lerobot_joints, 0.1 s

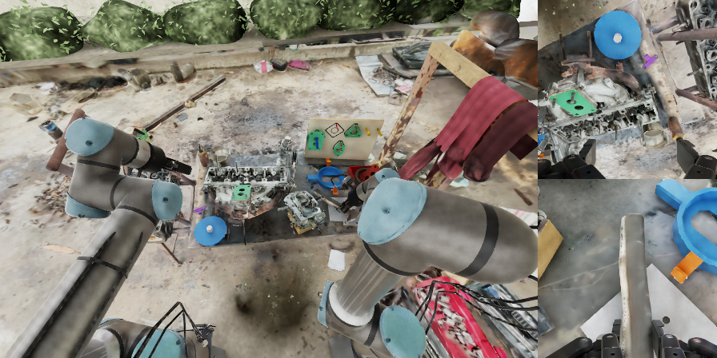R joints 60 -82 134 -149 -72 111, 484 -327 44, 26 22 -94, 65 -76 0, 34. L joints 75 -110 113 -124 -95 8, 480 285 376, 48 -23 -85, 42 91 0, 82. Camera -43 26 924, 63 -4 -77, -8 -100 -2
{"right_j1.pos": 60.4, "right_j2.pos": -81.8, "right_j3.pos": 133.8, "right_j4.pos": -148.9, "right_j5.pos": -71.5, "right_j6.pos": 111.3, "right_grip.pos": 39, "left_j1.pos": 74.7, "left_j2.pos": -110.4, "left_j3.pos": 113.1, "left_j4.pos": -124.1, "left_j5.pos": -95.5, "left_j6.pos": 8.2, "left_grip.pos": 94}

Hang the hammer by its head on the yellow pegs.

{"right_j1.pos": 60.1, "right_j2.pos": -82.2, "right_j3.pos": 133.7, "right_j4.pos": -148.8, "right_j5.pos": -71.3, "right_j6.pos": 110.2, "right_grip.pos": 0, "left_j1.pos": 74.7, "left_j2.pos": -110.4, "left_j3.pos": 113.1, "left_j4.pos": -124.1, "left_j5.pos": -95.5, "left_j6.pos": 8.2, "left_grip.pos": 93}
